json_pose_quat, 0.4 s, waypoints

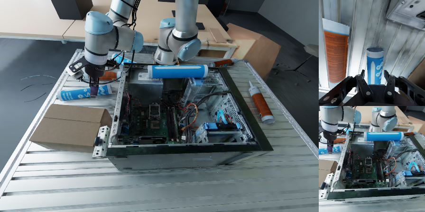R 313 -371 26, 8 -34 -94, 97 25 0, 67. Camera 737 -123 486, -60 11 -80, 5 99 10
{"arm": {"position": [0.313, -0.371, 0.026], "rotation": [0.138, 0.603, 0.778, -0.109], "gripper": 0.067}}

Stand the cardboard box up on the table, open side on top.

{"arm": {"position": [0.314, -0.372, 0.067], "rotation": [0.138, 0.601, 0.780, -0.107], "gripper": 0.076}}
